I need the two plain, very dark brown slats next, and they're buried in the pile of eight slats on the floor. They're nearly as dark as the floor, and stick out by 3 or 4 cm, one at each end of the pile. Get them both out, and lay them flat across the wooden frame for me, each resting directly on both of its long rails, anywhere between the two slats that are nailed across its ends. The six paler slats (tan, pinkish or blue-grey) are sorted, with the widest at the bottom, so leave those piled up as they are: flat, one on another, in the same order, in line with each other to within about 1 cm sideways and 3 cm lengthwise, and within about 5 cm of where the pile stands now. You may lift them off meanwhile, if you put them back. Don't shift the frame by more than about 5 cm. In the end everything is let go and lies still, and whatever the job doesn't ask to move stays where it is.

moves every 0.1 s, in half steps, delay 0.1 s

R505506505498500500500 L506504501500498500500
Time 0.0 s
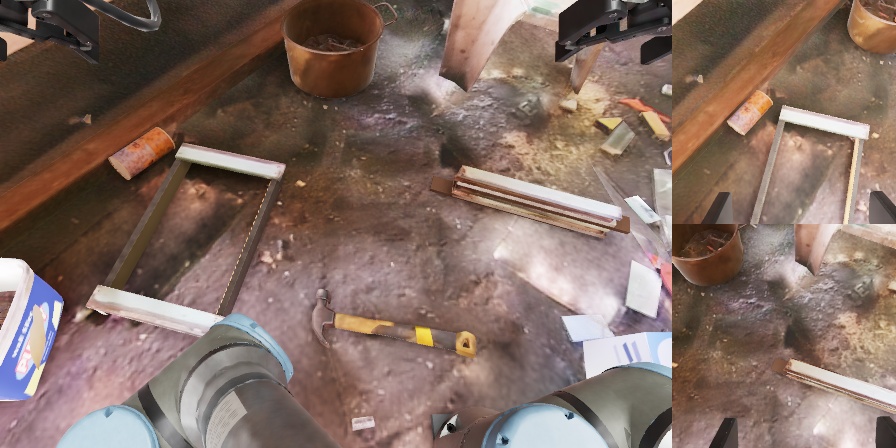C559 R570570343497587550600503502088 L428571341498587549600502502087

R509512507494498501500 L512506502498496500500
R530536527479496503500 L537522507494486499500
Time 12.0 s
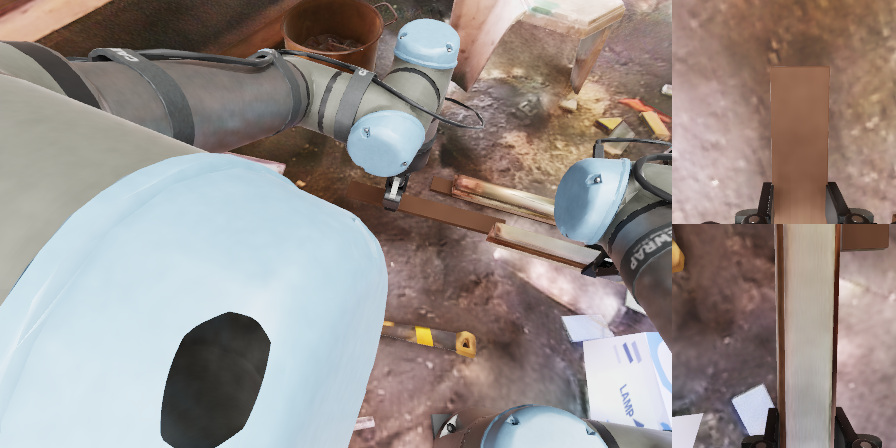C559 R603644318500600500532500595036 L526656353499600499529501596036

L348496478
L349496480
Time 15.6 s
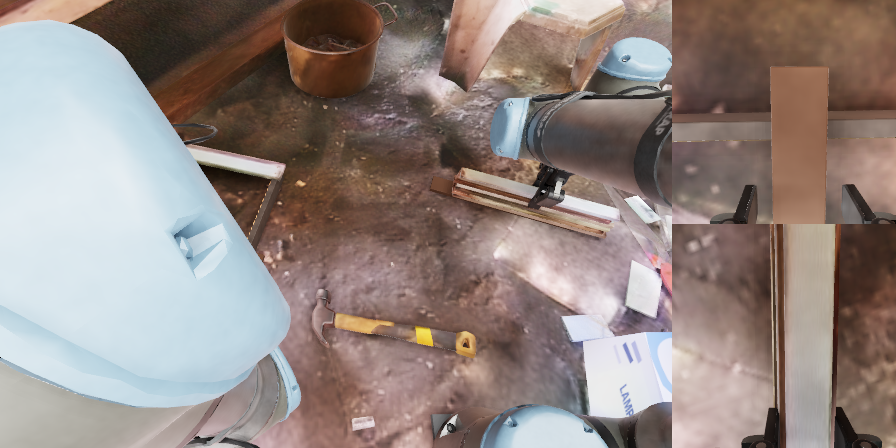C559 R602666363500600500532500595041 L421665338500600500525500597060

R500502498500500500517
R501502496500500500505
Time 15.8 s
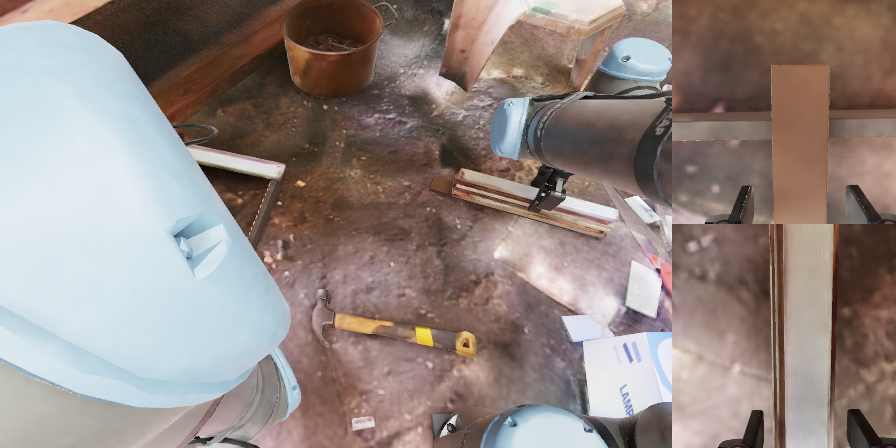C559 R602666363500600500532500595060 L421665338500600500525500597063

R500500498
hold
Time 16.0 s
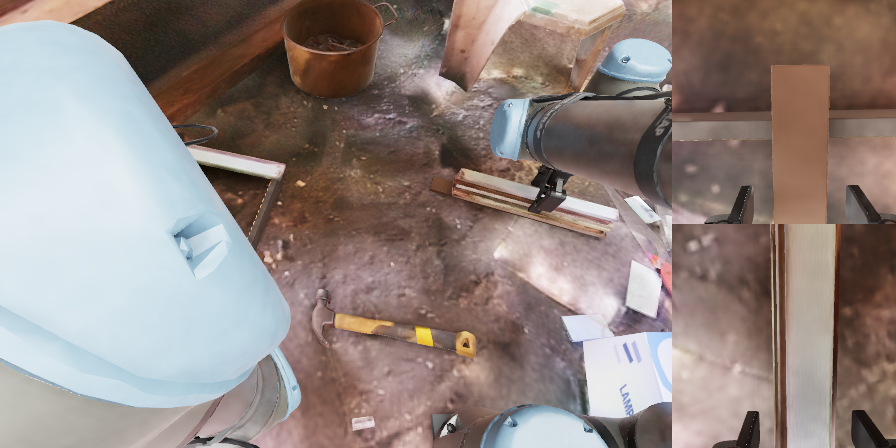C559 R602666363500600500532500595062 L421665338500600500525500597063

hold
hold
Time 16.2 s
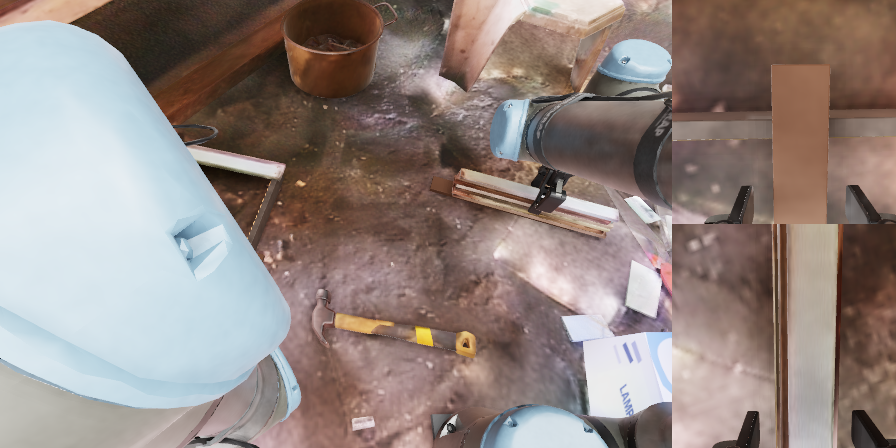C559 R602666363500600500532500595062 L421665338500600500525500597063

R500506500 L500492500
R500514500 L500486500
R500530500 L500462500
R500540498 L498444502
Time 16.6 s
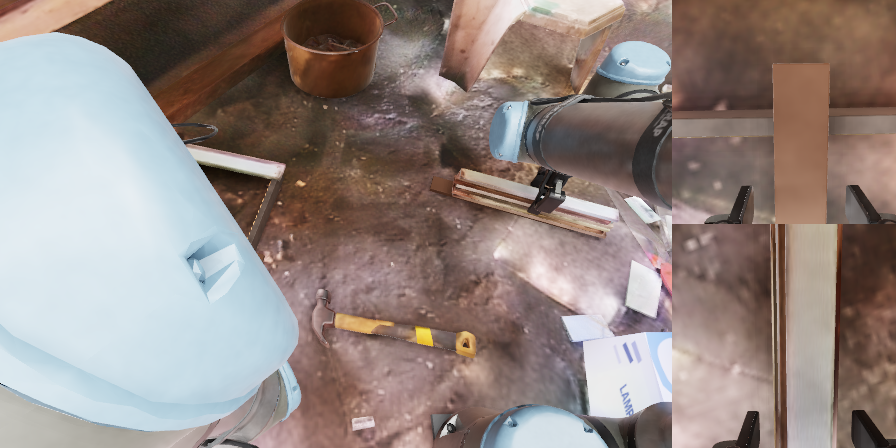C559 R602668363500600501532499595062 L421663337500600500525500597063

R500536498 L514438504
R500524498 L527448508
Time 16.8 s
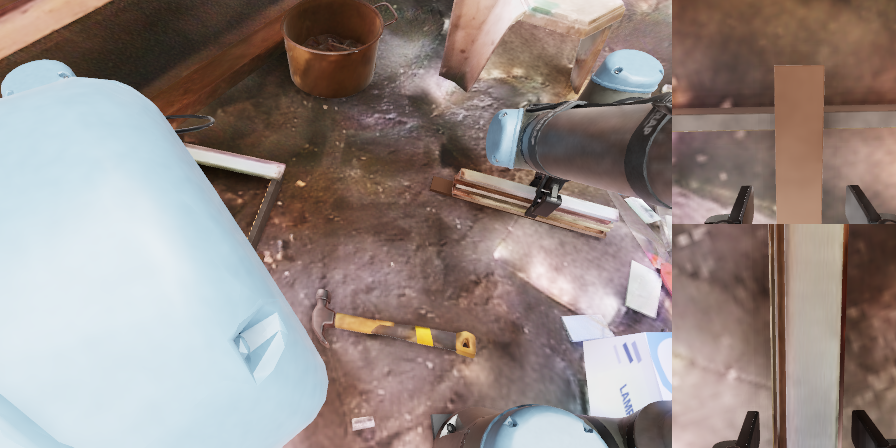C559 R602671363500600501532500595062 L421658337500600500525500597063

R500514498 L572470517500500500525
R498510498 L604484523500500500525
